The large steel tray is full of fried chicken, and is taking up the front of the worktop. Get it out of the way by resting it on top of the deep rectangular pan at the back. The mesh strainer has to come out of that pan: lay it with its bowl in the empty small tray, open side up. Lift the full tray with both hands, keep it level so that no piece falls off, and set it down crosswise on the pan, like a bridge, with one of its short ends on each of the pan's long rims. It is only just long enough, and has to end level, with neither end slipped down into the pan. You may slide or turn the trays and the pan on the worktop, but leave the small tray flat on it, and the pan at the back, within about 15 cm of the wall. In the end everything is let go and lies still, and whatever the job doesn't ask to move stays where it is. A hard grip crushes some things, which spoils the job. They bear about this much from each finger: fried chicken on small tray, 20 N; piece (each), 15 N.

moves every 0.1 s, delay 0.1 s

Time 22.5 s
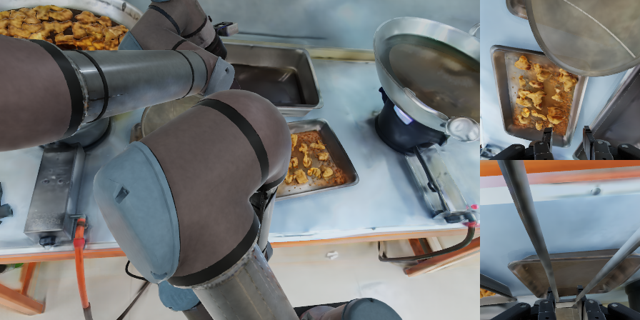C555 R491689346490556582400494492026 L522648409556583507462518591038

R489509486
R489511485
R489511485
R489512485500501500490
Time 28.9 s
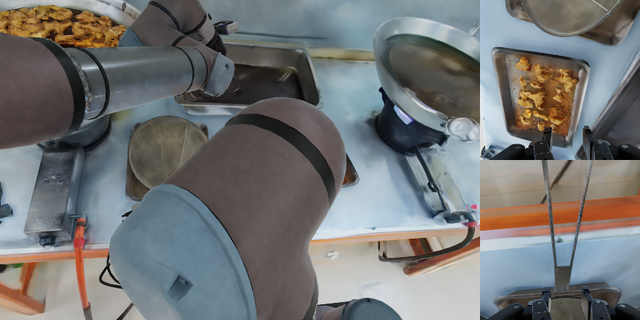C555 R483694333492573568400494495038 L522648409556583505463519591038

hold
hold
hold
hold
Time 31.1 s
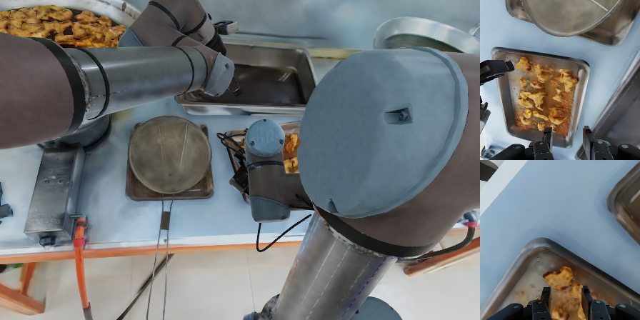C555 R546690370513595529424491564038 L522648409556583505463519591038

R604480490491537518500
R593480485493534518500
R581480483495531516500
R567482482496527514500
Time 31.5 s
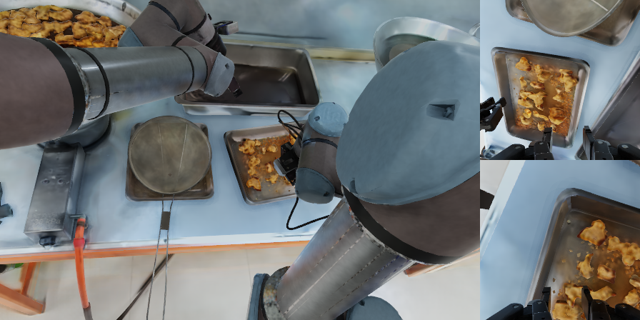C555 R571686369506598517448488585038 L522648409556583505463519591038

R553485485497522512500
R537488488498516508500
R524492493499510505500
R514495496500506503500
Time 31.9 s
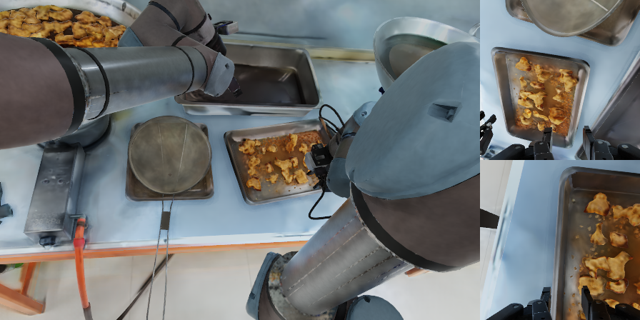C555 R585682366499599514467487593038 L522648409556583505463519591038

R507497498500503502500
R504499500
hold
hold
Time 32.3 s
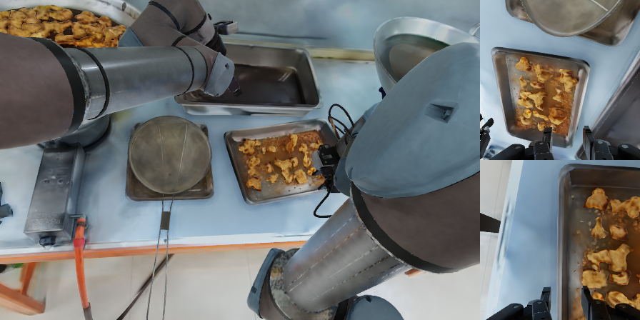C555 R587681365497599513471486595038 L522648409556583505463519591038

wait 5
R499503500 L504504500
R499506500 L509508501501501500500
R499509501 L513512502
R499510500 L515514502
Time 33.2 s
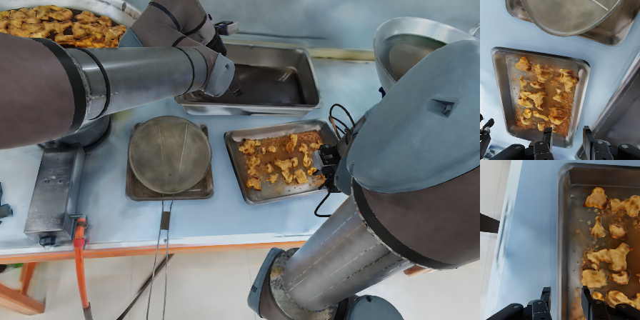C555 R588682366497599514471486595038 L522649409556583505464519591038

R498514500 L516515503501501499500
R498517500 L517515504
R498519501 L518516504
R498519501 L517515503501500498500
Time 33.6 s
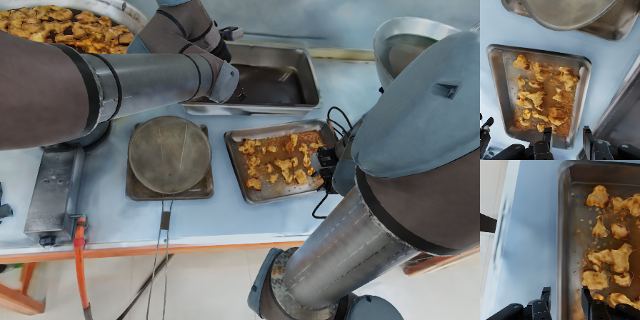C555 R588685366497599514471486595038 L526652410556582506464518592038

R499520501 L517515503
R499521501 L517516503
R499521501 L518516503501501499500
R498520500 L517515503
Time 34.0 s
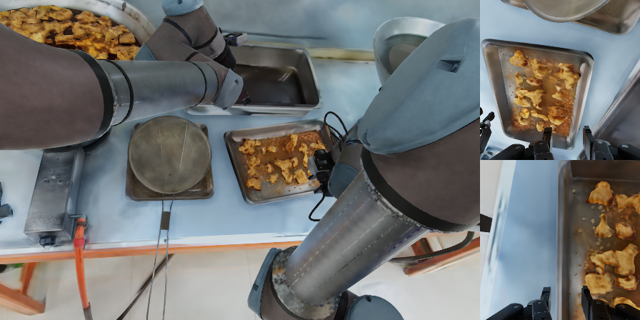C555 R587689366497599514471486595038 L530656411557582506465518592038

R498520501 L517515503501501499500
R498521501 L518516503
R498522501 L518516504501501499500
R499520501 L517515503
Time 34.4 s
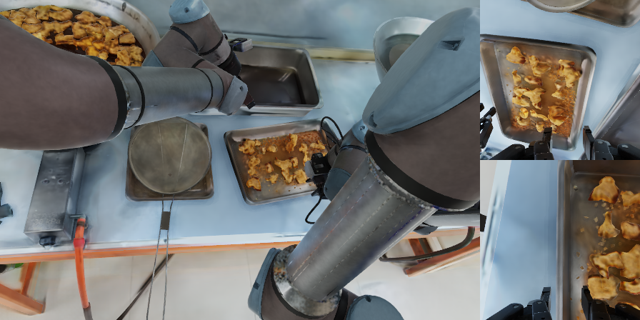C555 R587694367497599514471486595038 L534659412558581506465518592038

R499518501 L517516504501501499500
R499516501 L517516503
R499515501 L518517504502500498500
R499513500 L517515503
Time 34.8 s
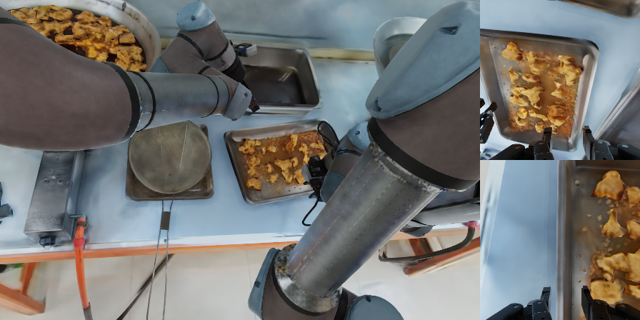C555 R587699367497599514471486595038 L537663413559581506466517592038

R499512500 L517515503
R499511500 L517516503
R498511500 L518516503501501499500
R498510500 L517515503
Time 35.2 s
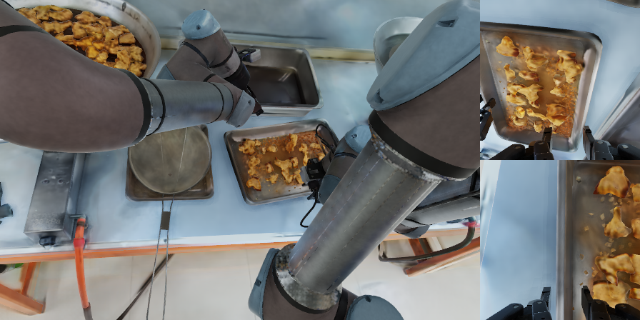C555 R587702368497599514471486595038 L541667413560580507466517593038

R499509500 L517516503
R499508500 L517516503501501499500
R499508500 L518517504
R499507500 L517515503
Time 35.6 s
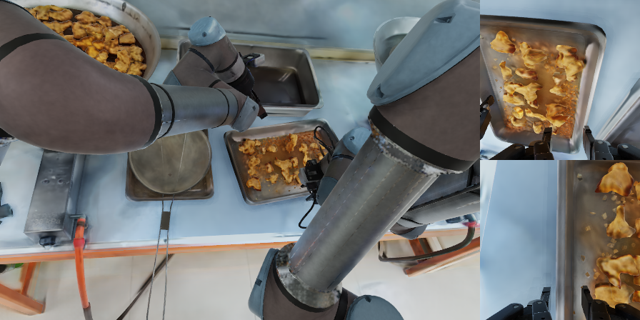C555 R587704368497599514471486595038 L545671414560580507467516593038

R499505500 L517516503501501499500
R499503500 L517516503
L518516503501501499500
L517515503
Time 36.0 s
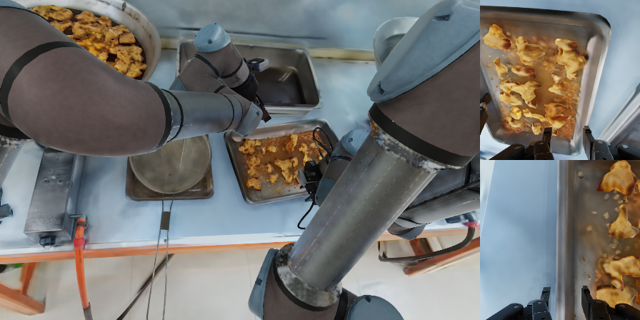C555 R587705368497599513471486595038 L549674415561579507468516593038

R500500500500500499486 L517516503501500499500
R500499499500500499486 L517516504501500498500
R500499499500500500486 L518517504
L517515503501501498500
